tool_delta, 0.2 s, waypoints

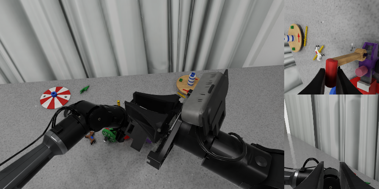R -9 255 205, -85 -2 52, 52 5 85, 19. L 4 524 360, 56 69 46, -42 72 -56, 12. Camera 654, 0 75 66, 100 0 0

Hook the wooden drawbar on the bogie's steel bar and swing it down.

R500500500500500500501 L498507508499501499488
